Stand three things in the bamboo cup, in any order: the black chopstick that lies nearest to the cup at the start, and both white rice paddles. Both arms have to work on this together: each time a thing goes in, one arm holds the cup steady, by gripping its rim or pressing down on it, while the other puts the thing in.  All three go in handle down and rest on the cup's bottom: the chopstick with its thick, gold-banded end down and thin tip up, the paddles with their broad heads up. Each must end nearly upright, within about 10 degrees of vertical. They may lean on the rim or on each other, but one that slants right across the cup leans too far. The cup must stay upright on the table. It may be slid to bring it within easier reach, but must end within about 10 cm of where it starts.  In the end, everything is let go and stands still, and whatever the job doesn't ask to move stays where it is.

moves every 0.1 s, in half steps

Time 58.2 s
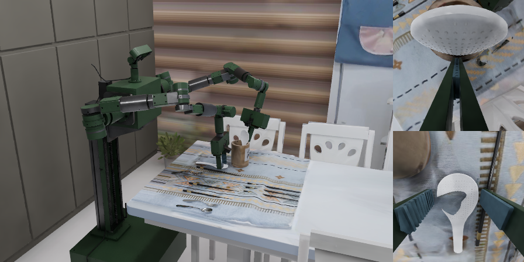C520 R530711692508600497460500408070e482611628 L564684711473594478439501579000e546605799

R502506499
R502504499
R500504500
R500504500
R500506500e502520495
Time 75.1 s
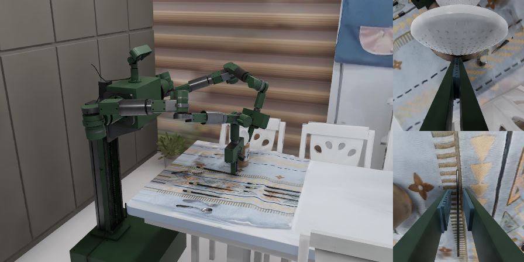C520 R543710672503600506456506410018e481616615 L564684711473594478439501579000e546605799

R498506501
R500506500
hold
R500504500
R500504500
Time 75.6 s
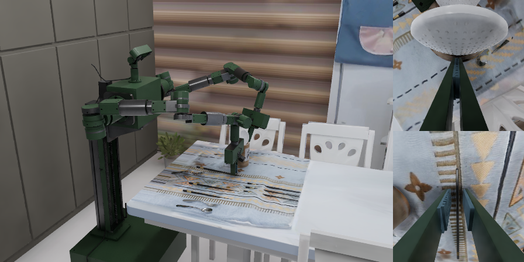C520 R543712672502600505456506410018e481616616 L564684711473594478439501579000e546605799

R500506500
R500506500
R500506500
R500506500
R500506500
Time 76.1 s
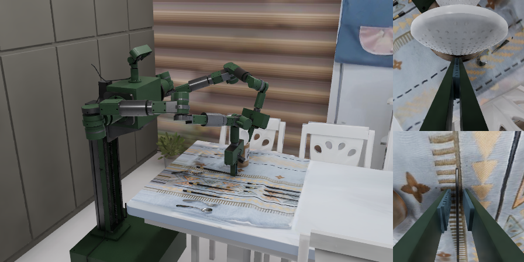C520 R543713672502600505456506410018e482617616 L564684711473594478439501579000e546605799

R500506500
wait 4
R500500500
R500498500
R500498500498500501482
R500500500498500501482
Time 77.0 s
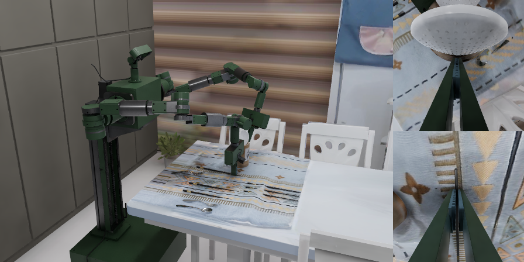C520 R543713672502600505456505410004e482617616 L564684711473594478439501579000e546605799

hold
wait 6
R500500500500500500514
R500500500500500500506
hold
hold
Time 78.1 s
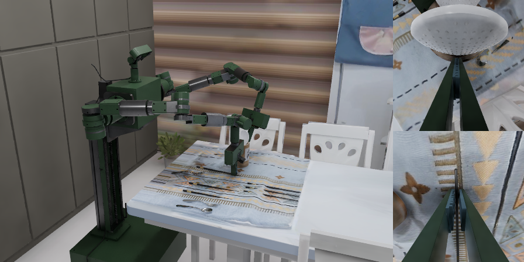C520 R543713672502600505456505410007e482617617 L564684711473594478439501579000e546605799

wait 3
R500502500
R500502500496500501500
R500502500496500501492
R500502500500500500492
hold
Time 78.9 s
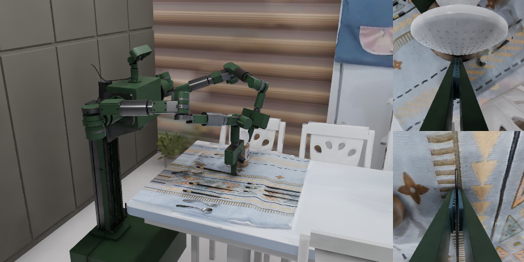C520 R543713672501600503456503410003e482617617 L564684711473594478439501579000e546605799

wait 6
R501484502501498497497
R500468500502498495497
R499448498502496495497
R499434498504496492497
R496414500504492483497
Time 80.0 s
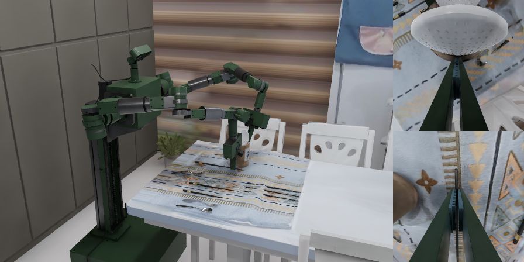C520 R542702672507600505460508408003e479609613 L564684711473594478439501579000e546605799

R496398500504488477497
R497392503505488474497
R496394508505488473497
R496394508502486471497
R497392510502486471497
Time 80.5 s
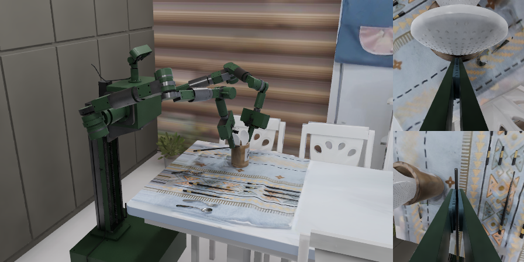C520 R541675674530595512476519405003e469589602 L564684711473594478439501579000e546605799

R498390511502488471497
R499392513502488471497
R499392515500488472497
R497392516500490472497
R497392514500490470497
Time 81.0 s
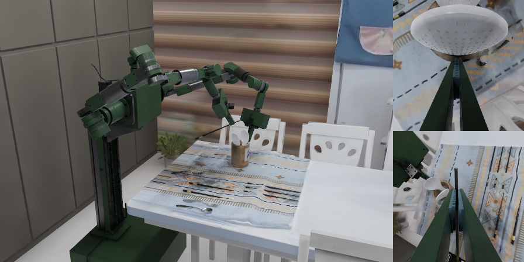C520 R540646678552584517492524403003e457574598 L564684711473594478439501579000e546605799

R495392510500490470497
R498438505500494483497
R498484501
hold
hold
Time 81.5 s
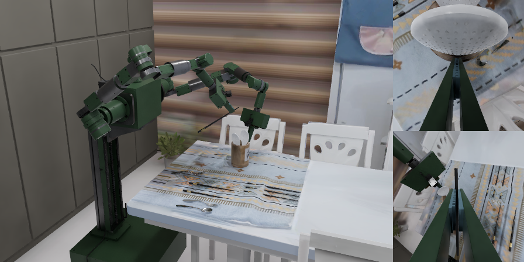C520 R540634679560577519499525403003e451569596 L564684711473594478439501579000e546605799

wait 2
R503500501e503502501
R509500507498496494497e507510497
R518500513498492488497e512520491
R524498519500488483497e516528486
R529494526500484477497e519534482
R533488530500482472497e523542481
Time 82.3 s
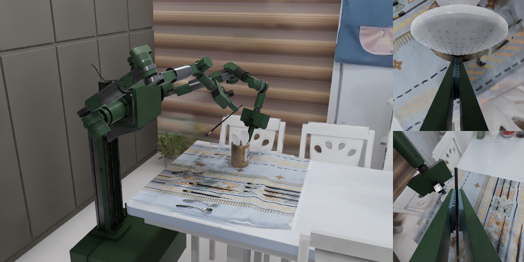C520 R546633684570567525513522403003e455576594 L564684711473594478439501579000e546605799

R533480537503480469497e524548478
R529470543504480466497e524554478
R523462545505478462497e524558478
R519454546504478460497e522560479
R512448543507480461497e521560482
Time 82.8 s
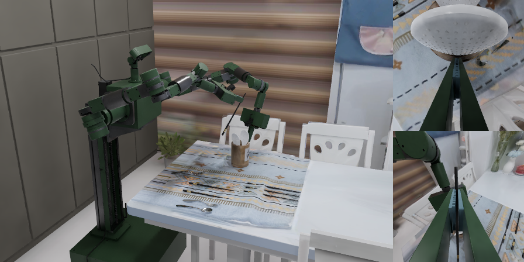C520 R553623696582539543539517409003e462590588 L564684711473594478439501579000e546605799

R503442542507480461497e518560480
R496440536507480461497e516560481
R490440529508482463497e513556482
R487444522506486466497e510550488
R485450518504490471497e509544490
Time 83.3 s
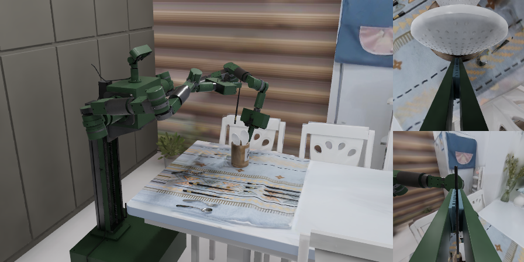C520 R551606705582507558557505418003e465604584 L564684711473594478439501579000e546605799

R485460512504492477497e506536493
R488470509504494482497e504526494
R494482502500496489497e501516497
R498494501e499506498
hold
